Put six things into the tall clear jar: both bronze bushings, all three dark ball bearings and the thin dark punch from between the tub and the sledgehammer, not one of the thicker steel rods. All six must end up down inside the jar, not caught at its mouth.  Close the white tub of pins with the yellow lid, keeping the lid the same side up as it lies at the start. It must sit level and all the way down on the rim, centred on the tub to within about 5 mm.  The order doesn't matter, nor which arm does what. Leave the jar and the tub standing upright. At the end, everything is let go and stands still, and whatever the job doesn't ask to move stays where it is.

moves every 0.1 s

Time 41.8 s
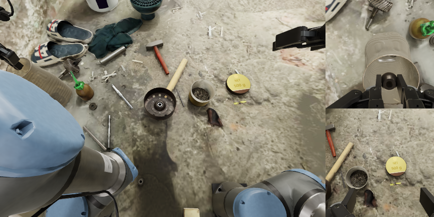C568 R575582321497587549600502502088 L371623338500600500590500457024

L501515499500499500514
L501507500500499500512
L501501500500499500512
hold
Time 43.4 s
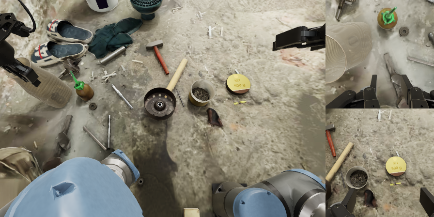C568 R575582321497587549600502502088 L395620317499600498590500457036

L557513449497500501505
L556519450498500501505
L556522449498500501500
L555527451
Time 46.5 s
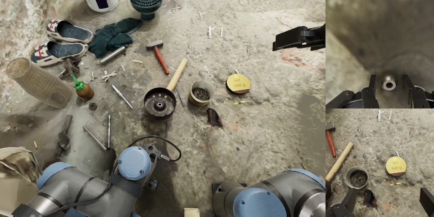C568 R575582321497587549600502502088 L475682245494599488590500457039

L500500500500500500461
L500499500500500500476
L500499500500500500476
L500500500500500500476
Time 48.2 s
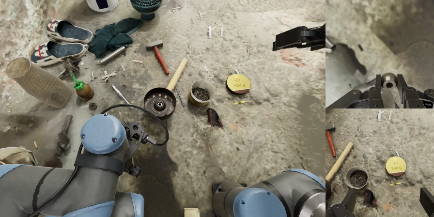C568 R575582321497587549600502502088 L462652258493599489582499443024

L450465544501524497490
L449467544502522497490
L449468545501521498490
L449468545501521498490
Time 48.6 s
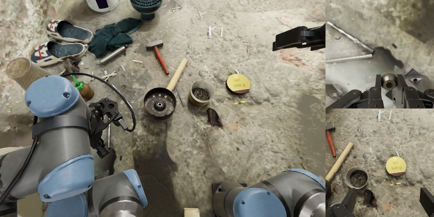C568 R575582321497587549600502502088 L444640274494600493563498422024

L449468545501520498490
L449469545501520498490
L449469546501520498490
L448472546501521498490
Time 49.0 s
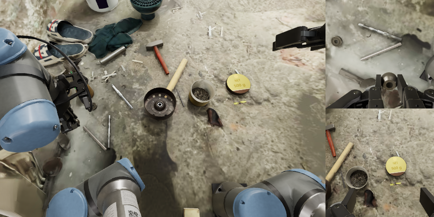C568 R575582321497587549600502502088 L425629290495600495541498409024

L448474546501521498490
L446478547501521498490
L446480548501521498490
L445485549501519498490
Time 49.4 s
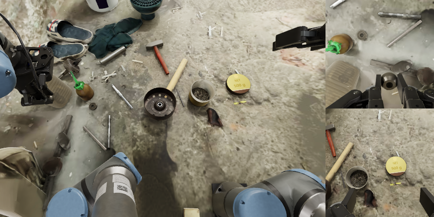C568 R575582321497587549600502502088 L405620307497600498515498401024

L445487549501517498490
L444492550501515498490
L444495550501515498490
L446500548501514498490
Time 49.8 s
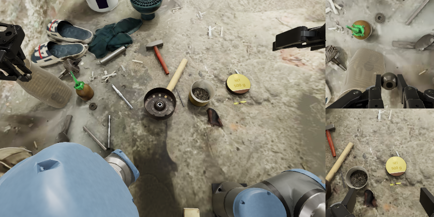C568 R575582321497587549600502502088 L385617325499600499495499400024

L448502545501513499490
L459503535500510499490
L469503527500507499490
L486502513500503499490
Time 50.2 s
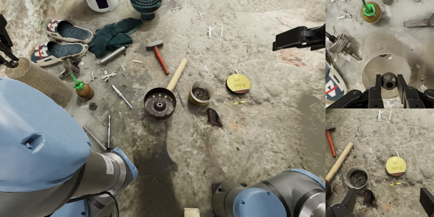C568 R575582321497587549600502502088 L372618337500600500484500401024

L494502505
hold
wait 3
L500508500
L500515500
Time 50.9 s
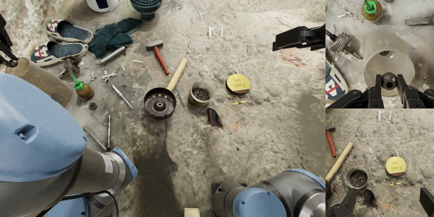C568 R575582321497587549600502502088 L370620338500600500483500401024

L500513500500501500514
L499506500500501500511
L499501500500500500511
hold
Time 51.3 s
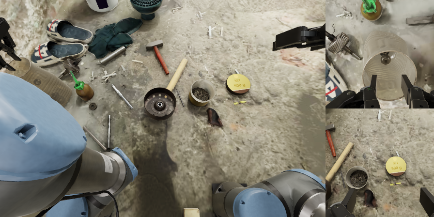C568 R575582321497587549600502502088 L370622338500600500482500402036

hold
hold
hold
L505494498500502500500
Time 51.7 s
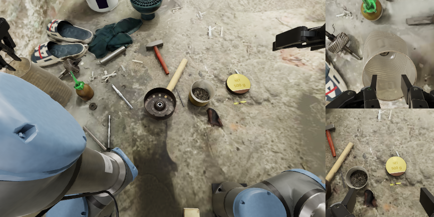C568 R575582321497587549600502502088 L370622338500600500483500402035

L511488497
L528487492501507501500
L540491489502509503500
L556499482502515504514
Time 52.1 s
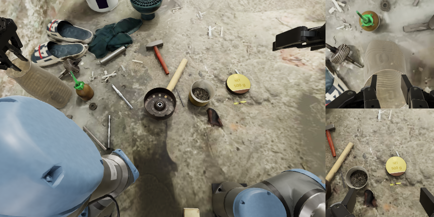C568 R575582321497587549600502502088 L381619335498600501474501403036

L563502480503516505514
L566511479503518505513
L563517481504518505500
L552532484503518504500
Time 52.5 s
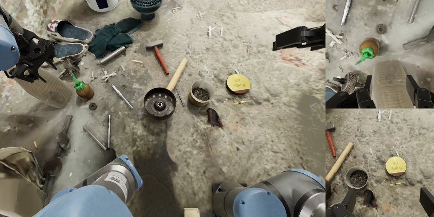C568 R575582321497587549600502502088 L404624328493600506453502412050

L543540487503517504500
L529555491503517504500
L522561493503518505500
L513568495503520505500
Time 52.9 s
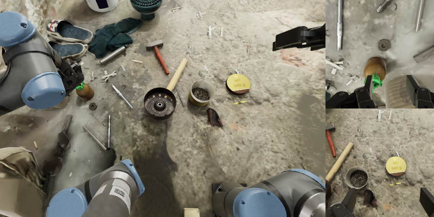C568 R575582321497587549600502502088 L414644324490599512435502424050

L510569497503521506500
L505567499503520505500
L504563500503518504500
L502548500502513503500
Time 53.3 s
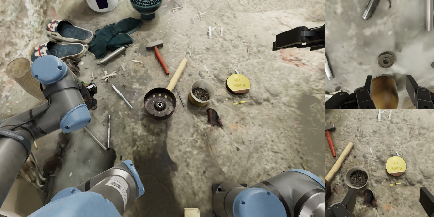C568 R575582321497587549600502502088 L416668324488597519418501442050

L501536499502509502500
L500517500501504501500
L500508499
hold
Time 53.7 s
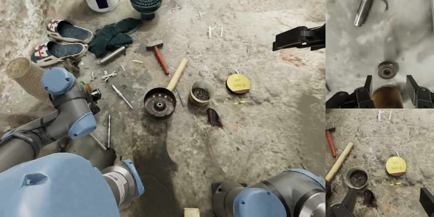C568 R575582321497587549600502502088 L417674324487597520415500447050

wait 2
L499508503
L497516505
L497521505
L498518504
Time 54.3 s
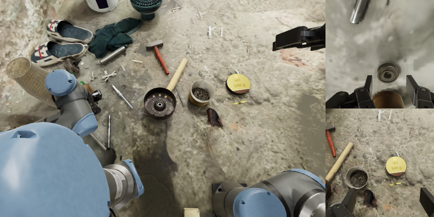C568 R575582321497587549600502502088 L416680325487597521415500447050

L499515503
L499513503
L499507501500500500460
L500503500500500500460
